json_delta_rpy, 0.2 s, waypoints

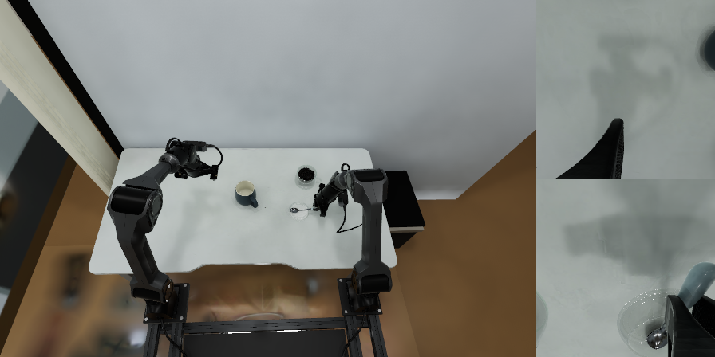R 372 -233 52, 2 23 -97, -99 10 0, 12. L 406 223 260, 23 -3 -97, -10 -100 1, 99. Camera -189 4 1154, 54 -3 -84, -4 -100 1

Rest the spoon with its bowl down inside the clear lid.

{"right": {"grip": 0.00}, "left": {"position": {"x": -4.1, "y": 2.7, "z": 1.7}, "rotation": {"roll": 0.0, "pitch": 0.5, "yaw": -0.3}, "grip": 1.00}}
